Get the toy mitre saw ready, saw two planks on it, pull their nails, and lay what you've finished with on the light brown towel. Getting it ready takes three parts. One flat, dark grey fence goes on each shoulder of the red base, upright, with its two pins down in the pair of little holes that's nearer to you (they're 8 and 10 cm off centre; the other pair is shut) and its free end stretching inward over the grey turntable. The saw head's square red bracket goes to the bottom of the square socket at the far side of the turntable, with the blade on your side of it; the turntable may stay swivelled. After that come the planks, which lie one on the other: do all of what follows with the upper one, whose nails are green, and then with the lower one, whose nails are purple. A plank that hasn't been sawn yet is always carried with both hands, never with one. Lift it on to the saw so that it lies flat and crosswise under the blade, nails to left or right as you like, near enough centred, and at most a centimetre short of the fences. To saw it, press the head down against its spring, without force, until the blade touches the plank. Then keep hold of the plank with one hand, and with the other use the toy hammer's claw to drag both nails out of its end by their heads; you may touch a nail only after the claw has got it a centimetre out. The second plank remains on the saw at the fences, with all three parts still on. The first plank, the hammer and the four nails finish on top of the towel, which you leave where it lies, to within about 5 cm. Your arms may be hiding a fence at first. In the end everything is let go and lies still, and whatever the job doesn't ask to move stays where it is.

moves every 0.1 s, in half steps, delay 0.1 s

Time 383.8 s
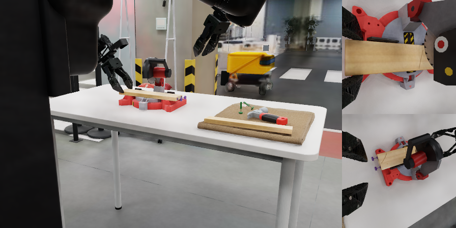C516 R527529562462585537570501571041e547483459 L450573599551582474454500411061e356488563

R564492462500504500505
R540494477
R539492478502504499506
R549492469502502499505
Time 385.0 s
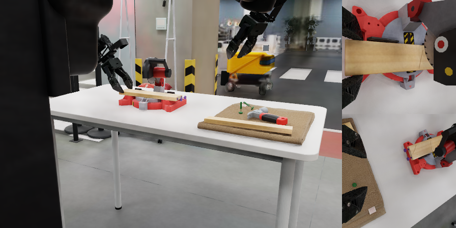C516 R557530542465585539575501566056e551476439 L450573599551582474454500411061e356488563

R550524470
R550532473502504499500e494510482
R547536473500506500500e495512486
R538542477500506500500
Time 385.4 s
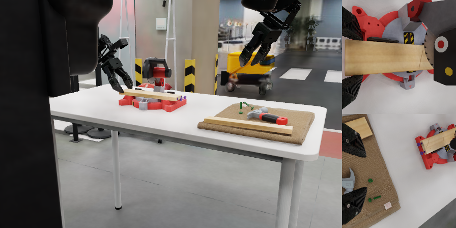C516 R568537535468586539577501563057e551476435 L450573599551582474454500411061e356488563

R534550479
R536554478502504499500
R537558480500506500500
R533558480
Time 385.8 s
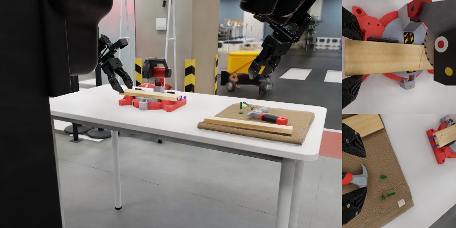C516 R576547530469586540580500561057e550478433 L450573599551582474454500411061e356488563

R531560482500504500500
R520536490
R517534492
R519534496502502499500
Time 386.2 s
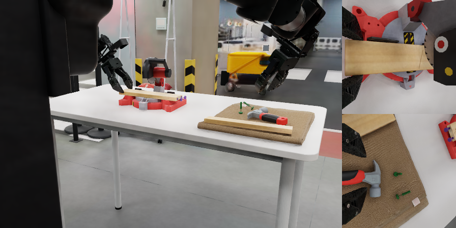C516 R581558526470587540581501559057e549482435 L450573599551582474454500411061e356488563

R518538491
R514528495
R510522497503502500500
R507518502
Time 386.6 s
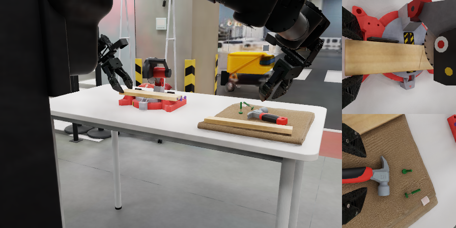C516 R585565524471587540582501557057e548485437 L450573599551582474454500411061e356488563

R504514505
R500512507
R502508509
R500510507
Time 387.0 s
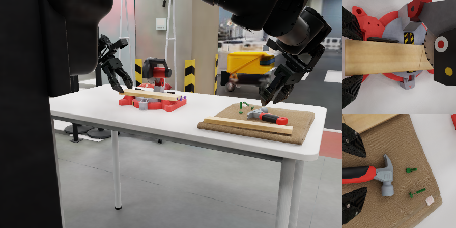C516 R586569523471587540582501557057e547486438 L450573599551582474454500411061e356488563

R500510507
R499506508
R500500510
R500496510
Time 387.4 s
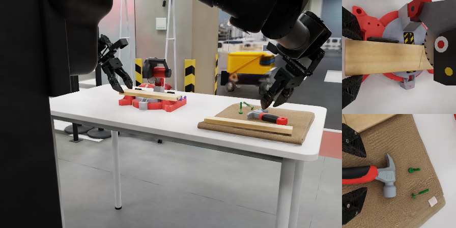C516 R586572523471587540582501557057e547488439 L450573599551582474454500411061e356488563

R499494508
R499494508
R499494508
R499494508
R499494508
R499494508
R499494508
R499494508
R499496506
R500498503
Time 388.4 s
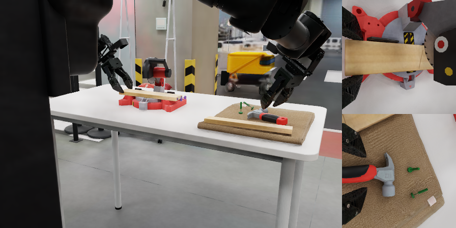C516 R586571523471587541582500557057e546488439 L450573599551582474454500411061e356488563

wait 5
R499518506
R499536508499502498500
R498544504
R500540500
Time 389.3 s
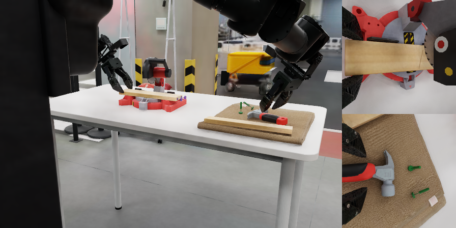C516 R586575525472587541582499557057e546490441 L450573599551582474454500411061e356488563

R502524499498500501460
R502508499498500501460
R502500499500500500460
R500500497500500500463
